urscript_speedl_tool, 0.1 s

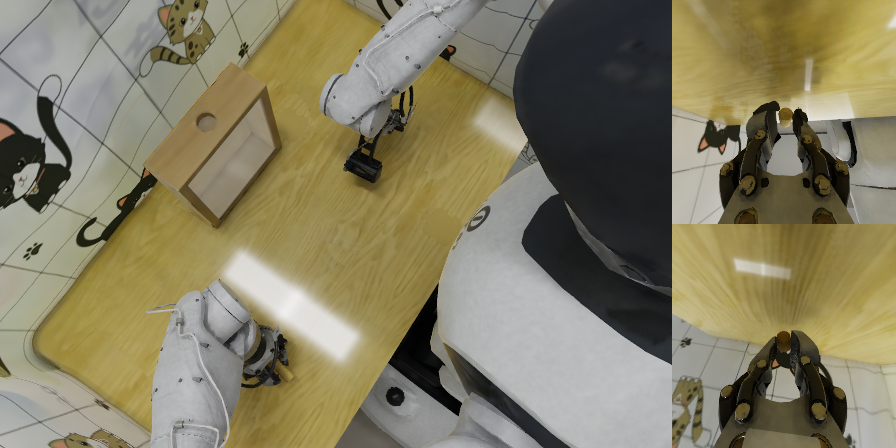R 114 972 450, 33 90 29, -86 16 49, 17. L -107 978 -38, 30 91 -29, 70 0 71, 17. Camera 1023, 0 97 23, 100 0 0

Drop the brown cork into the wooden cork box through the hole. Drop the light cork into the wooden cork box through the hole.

speedl(in_tool([0.015, 0.018, -0.223, -0.24, 0.39, 0.43]), a=5) # right
rq_move(255) # right
speedl(in_tool([0.042, 0.030, -0.193, 0.07, 0.41, 0.25]), a=5) # left
rq_move(255) # left
